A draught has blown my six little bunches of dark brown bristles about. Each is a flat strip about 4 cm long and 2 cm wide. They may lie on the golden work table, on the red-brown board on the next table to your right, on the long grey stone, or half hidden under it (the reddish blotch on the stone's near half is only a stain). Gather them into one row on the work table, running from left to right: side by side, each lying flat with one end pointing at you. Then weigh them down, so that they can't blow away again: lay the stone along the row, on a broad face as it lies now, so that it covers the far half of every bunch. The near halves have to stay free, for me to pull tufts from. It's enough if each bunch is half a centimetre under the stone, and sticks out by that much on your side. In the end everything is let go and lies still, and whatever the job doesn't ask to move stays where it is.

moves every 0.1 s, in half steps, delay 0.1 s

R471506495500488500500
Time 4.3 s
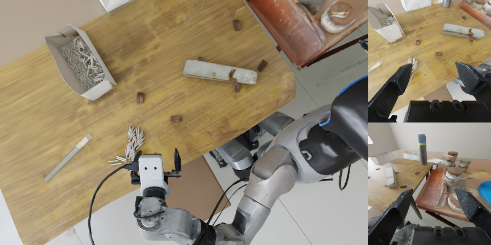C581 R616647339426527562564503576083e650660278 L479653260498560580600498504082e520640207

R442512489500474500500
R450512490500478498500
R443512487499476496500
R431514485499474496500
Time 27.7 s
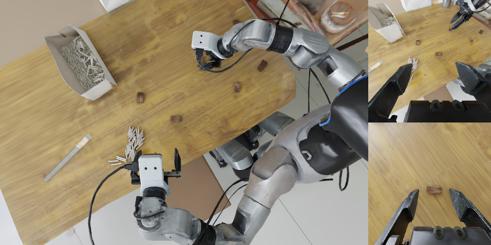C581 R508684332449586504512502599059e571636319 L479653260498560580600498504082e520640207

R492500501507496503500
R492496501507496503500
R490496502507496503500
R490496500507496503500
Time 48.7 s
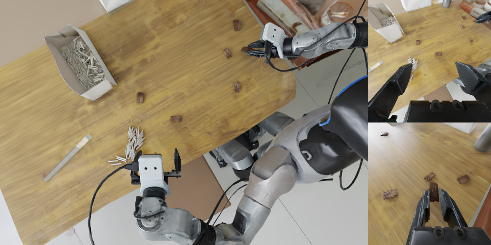C581 R544677339425561524530498595017e623640329 L479653260498560580600498504082e520640207

R486504514501546504500
R486504516501546504500e458550505
R488508516502548502500e454556501
R489502520505548503500
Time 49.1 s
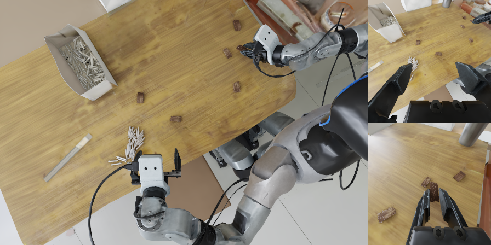C581 R540679340433560544554499584017e616646330 L479653260498560580600498504082e520640207

R490500524505548503500
R491504522505548503500
R493510517504542501500
R495508519506536501500
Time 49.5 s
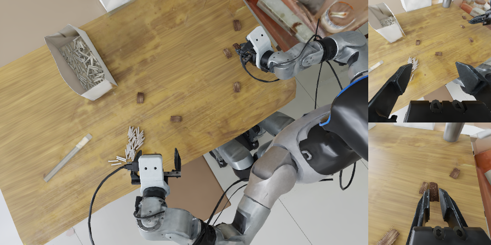C581 R537680342447559561575500566017e606654329 L479653260498560580600498504082e520640207

R497508517507530503500e469532483
R496510513507524503500e475532482
R498512511507514503500
R500508510506506501500
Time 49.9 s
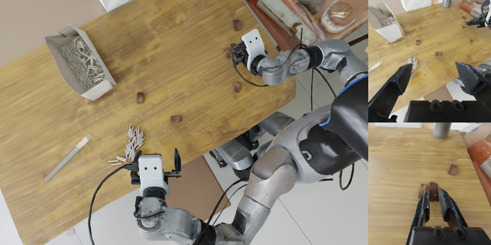C581 R536683344458559569585499553017e600659327 L479653260498560580600498504082e520640207

R501510504
R498508498
R498510498
R495510497
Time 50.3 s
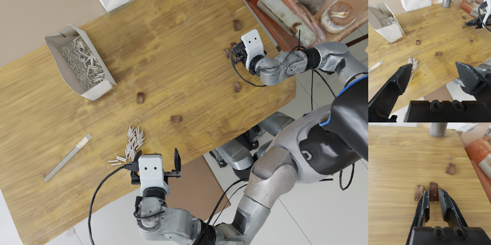C581 R537685345460558571586498550017e600661326 L479653260498560580600498504082e520640207

R495510497
R495504497
hold
R497498496502498502514
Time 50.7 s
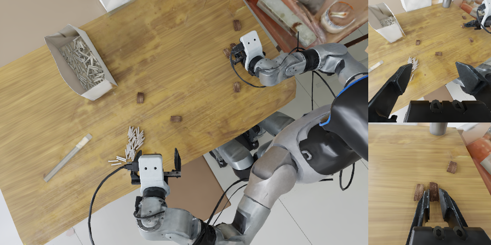C581 R537686345460558571586498550017e600661326 L479653260498560580600498504082e520640207

R497498496502498502506
R497498496
R497498496
R497498496
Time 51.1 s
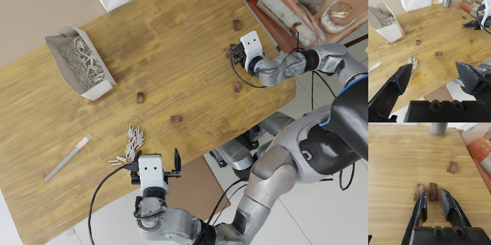C581 R537687345460558571586498550023e600662326 L479653260498560580600498504082e520640207

R497498496
R497498496
R497498496
R497498496
hold
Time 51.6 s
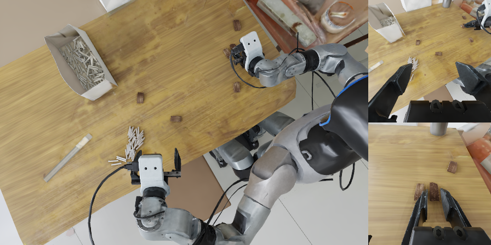C581 R537687345459557571586498551023e600662326 L479653260498560580600498504082e520640207

hold
hold
R500482500
R500468500
R495464529496508499500
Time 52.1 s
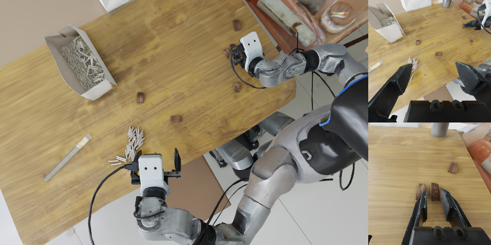C581 R536685345458556572586498551023e600661326 L479653260498560580600498504082e520640207

R491470558493514497500
R492480566493516495500
R498490561491518495524
R501494555491518497524e477494498
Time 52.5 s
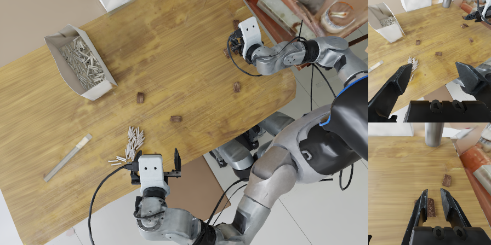C581 R535680353464557574589498545028e597656328 L479653260498560580600498504082e520640207

R502496550491518497512e479500495
R503494544491516497500
R506492538497512496500
R506492525496512499500
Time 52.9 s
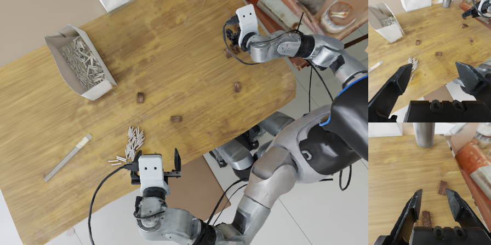C581 R535680361473562573593498536046e593656327 L479653260498560580600498504082e520640207

R509494519496512499500
R511494517494512499500
R511494517496512499500e491506495
R506494509496508501500e491510493
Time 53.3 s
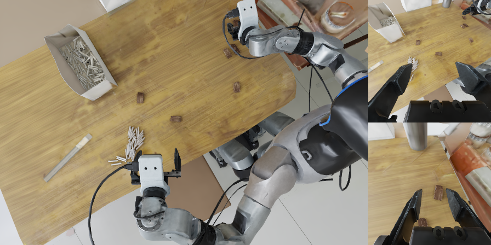C581 R536679364478564574595498530046e592655327 L479653260498560580600498504082e520640207

R509494509498508500500
R520492513498512498500
R515496508498510498500
R509498505498506498500
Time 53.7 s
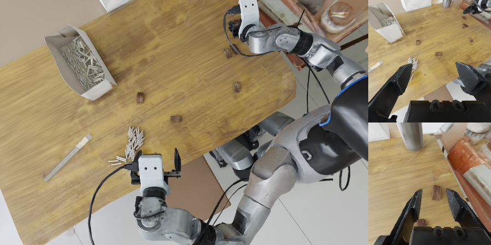C581 R537679365482565574597499525046e591656327 L479653260498560580600498504082e520640207

hold
hold
hold
hold
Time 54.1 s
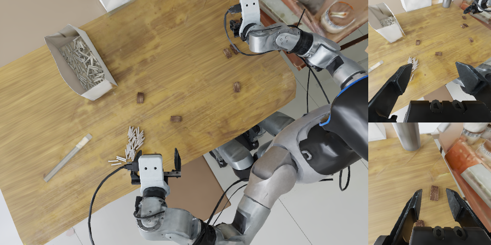C581 R538679366483565574597498523046e591656327 L479653260498560580600498504082e520640207

hold
R500496500
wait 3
R500510502500506500495
R501522506500512500495
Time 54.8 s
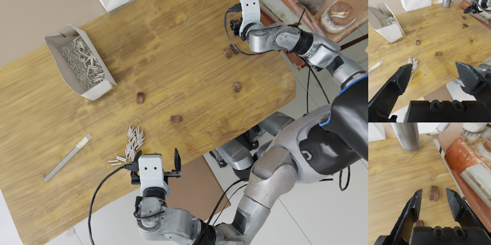C581 R538679366484566574597498523045e591656326 L479653260498560580600498504082e520640207

R503536508500516500500
R508542511502514500500
R509542505502508500500
R508540501
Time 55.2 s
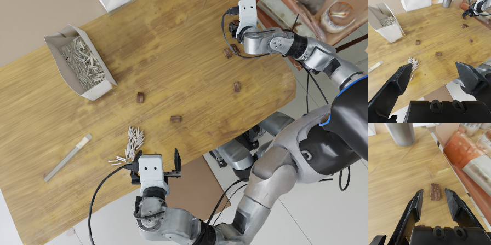C581 R539684366489567574599499516042e589658325 L479653260498560580600498504082e520640207

R504526497
R500512500
R502512498500500498495
R502512498500500498495
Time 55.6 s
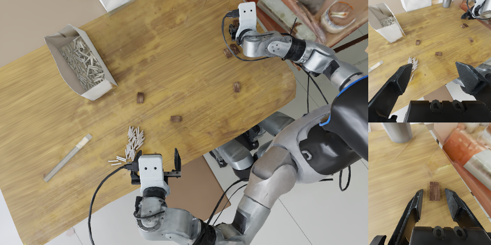C581 R539687366490566575599500514041e590660324 L479653260498560580600498504082e520640207

R501512496500500498490
R501512496500498498490
R501512496498498498490
R499512494498498498490
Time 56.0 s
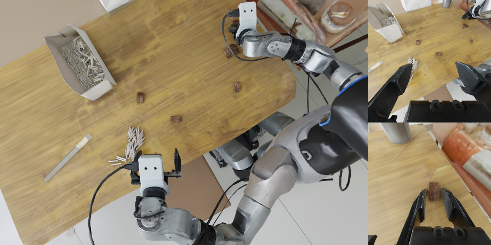C581 R539687367490565575599499513028e590660324 L479653260498560580600498504082e520640207

R499512494498498498490
R499512494498498498490
R499510494498498498491
R499512494498498498495
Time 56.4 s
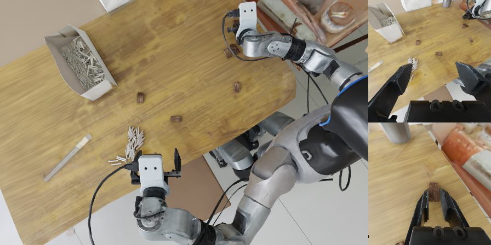C581 R540687367490565575599499513019e590660324 L479653260498560580600498504082e520640207

R499512494498498498495
R497494496500498498495
R496476499498498498505
R496464499
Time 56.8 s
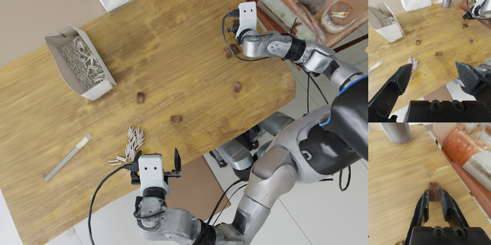C581 R539686367490565575599499514019e590659324 L479653260498560580600498504082e520640207

R498458500
R500476500
R500490498e497504496
Re497510494
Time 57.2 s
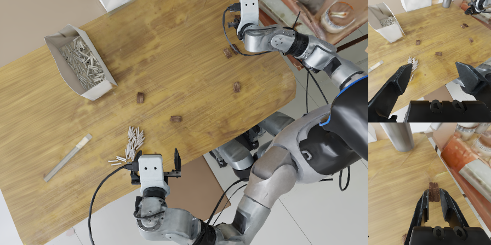C581 R539680367490566574599499514019e589656325 L479653260498560580600498504082e520640207

hold
R505500503
hold
hold
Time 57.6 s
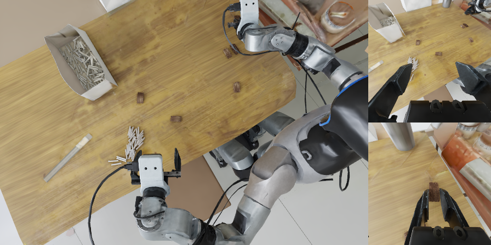C581 R539680366489567574599500514019e589657325 L479653260498560580600498504082e520640207

hold
R503500493504486497507
R502496488504474499500
R500496476504460499500
R497498466500454500500
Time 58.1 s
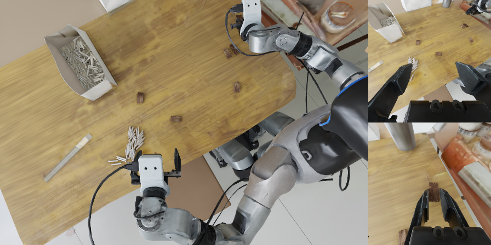C581 R540680366484565575597498522019e592658326 L479653260498560580600498504082e520640207

R499500456500452500500
R500502451500452502500e546520497
R503504441503462504500e539530488
R505500442505474505500
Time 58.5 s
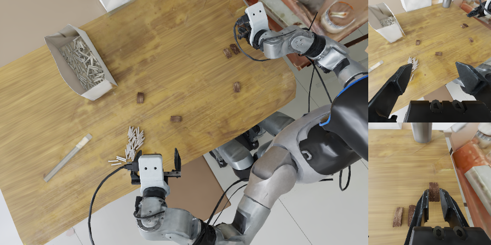C581 R541681359465565568588497547019e601661326 L479653260498560580600498504082e520640207

R507496452505484505500
R508502464505498503500
R510508472502508502500
R507510479502512502500
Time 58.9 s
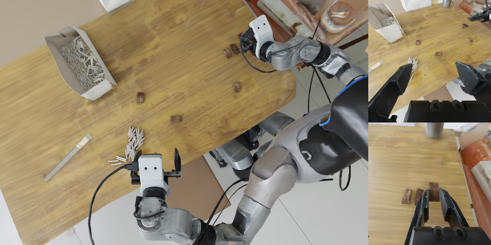C581 R542681351458562566584499555019e604665324 L479653260498560580600498504082e520640207

R504514489500508502500
R503518495
R502520500
R500514498
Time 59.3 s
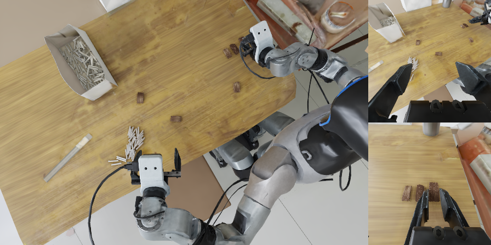C581 R543683349461561568586499551019e604668322 L479653260498560580600498504082e520640207

R500516498
R500520498
R500520498
R500512498
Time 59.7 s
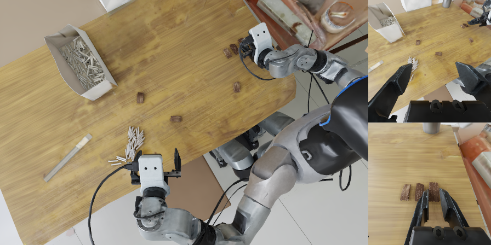C581 R543685349460561568586499551019e605668321 L479653260498560580600498504082e520640207

R500508498
R500506498498500498514
R500506498498500498506
R500506498
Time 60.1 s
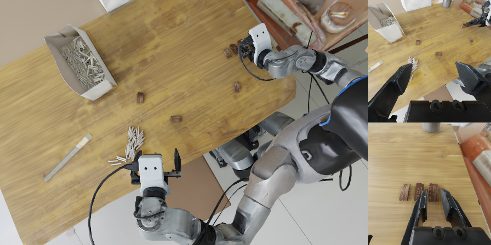C581 R543686349461561569586499551026e605669321 L479653260498560580600498504082e520640207

R499506496
R499506496
R499504496
R499504496
R499506496
R499504496
R499504496
R499506496
R499506496
R499504496
R499504496
R499504496
R499504496
R499506496
R499504496
R499504496
R499504496
R500504498
R500504498
R500504498
R500504498
R500504498
R500504498
R500504498
R500504498
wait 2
R500486498 L514514512506510501482
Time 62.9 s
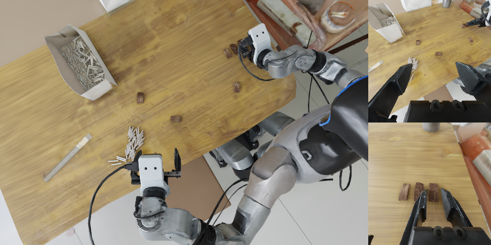C581 R543686349461562568586498551025e605669321 L479653260498560580600498504082e520640207

R500470498 L526530524514520500482
R522456513505496503500 L540534538518532499490
R545454527507492505500 L547534543518536497500
R543462526507492505500 L540524534512530498500e500506500
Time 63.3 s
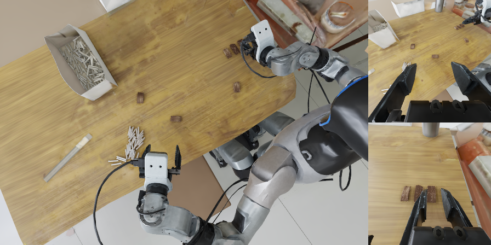C581 R545681351460560569586498551025e606666323 L483657264507553585600499492065e520644207

R540472524503490506540 L537520529510526496500e500498500
R552480532501490504540 L537514531510526496500
R567482542500490502537 L538512534514528498500
R543484528501490504518 L530510526508522499500
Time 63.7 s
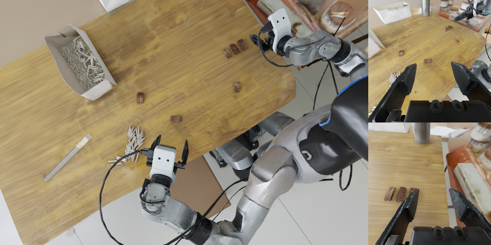C581 R555678357456558568583497555064e618662324 L489661269521547586597498477065e520646207

R543484530496490503507e541484491 L532512525506524497500
R550486535494490499500e539478492 L537512531506528497500
R573488549493492493500 L542512536508532497500e482492513
R550490535493494495500 L532510523506522497500e487486508
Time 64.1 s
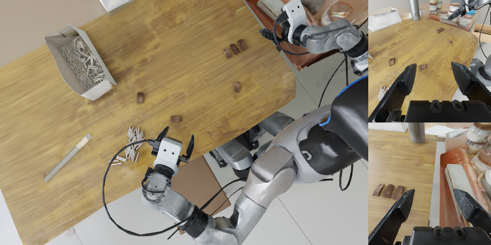C581 R564676362452561564579498561076e626658323 L494663273533543584593499463065e518647209

R550492535489494494500 L535510527506524497500
R559494539486492490500 L540512536506530497500
R561492539488494490500 L538512534504530497500
R554494536488496490500e503474506 L544518536502534498500
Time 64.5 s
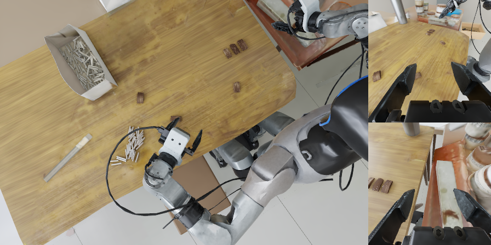C581 R573676367452568555575500566076e631651323 L501665279548541578585499448065e514646212

R550496533486496488500e497472509 L551520542500538498500
R539496526493500491500 L560522549498544500500
R527500514497504492500 L562524547494544501500e457458561
R511500506 L560526543490544504500e459448571
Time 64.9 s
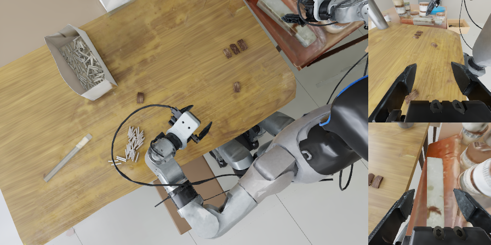C581 R579675372454574549573500569076e631646324 L510668287565542563570500428065e508644220

R509498507 L557526542491542506500
R507496505 L553530538487538508500
R507496505 L553546530477538510500
R507494505 L552552524475538518500
